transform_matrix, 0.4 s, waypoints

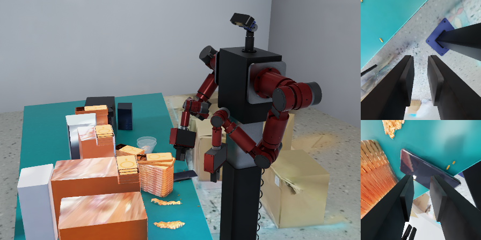R 347 -29 88, 27 37 -89, -84 -36 -41, 22. L 277 243 102, 1 0 -100, -76 -65 0, 17. Camera 937 1620 935, -32 -88 -34, -94 34 0
right matrix: 0.467 -0.842 0.270 0.347 -0.857 -0.357 0.372 -0.029 -0.217 -0.405 -0.888 0.088; gripper: 0.022
left matrix: 0.648 -0.761 0.005 0.277 -0.761 -0.648 -0.001 0.243 0.004 -0.003 -1.000 0.102; gripper: 0.017

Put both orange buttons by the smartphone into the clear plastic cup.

right matrix: 0.204 -0.978 0.051 0.323 -0.978 -0.201 0.055 -0.043 -0.044 -0.061 -0.997 0.064; gripper: 0.021
left matrix: 0.648 -0.761 0.006 0.277 -0.761 -0.648 -0.001 0.243 0.005 -0.004 -1.000 0.102; gripper: 0.016
